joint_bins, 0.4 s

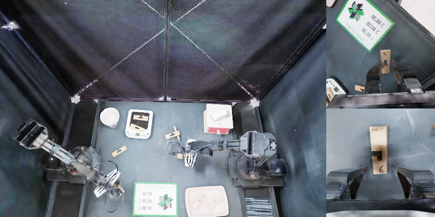R joints -11 9 34 0 45 -1, 58 -148 17, 0 2 -100, 99 -16 0, 49. L joints -30 -25 61 1 27 13, -124 238 77, -21 -38 -90, -72 68 -12, 28. Camera -222 7 1257, 43 0 -90, 2 -100 1

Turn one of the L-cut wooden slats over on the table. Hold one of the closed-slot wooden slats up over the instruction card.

128 129 128 128 128 128 194 128 128 128 128 128 128 0
